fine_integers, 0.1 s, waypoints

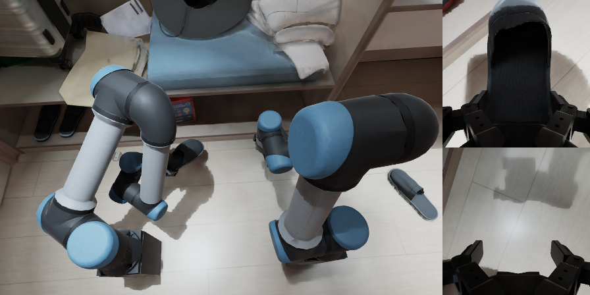R 339 -198 212, 3 -7 -100, -93 -37 0, 85. L 374 217 108, 32 -31 -89, -70 -72 0, 75. Camera -108 -2 1175, 46 -2 -89, -6 -100 -1
33891,-19803,21242,25658,-17315,1056,8480,37412,21675,10827,26895,-10889,6375,7504

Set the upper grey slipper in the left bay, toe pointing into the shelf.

33882,-19796,21169,25763,-17159,1081,8500,38051,32634,12267,28554,-7649,6436,3523
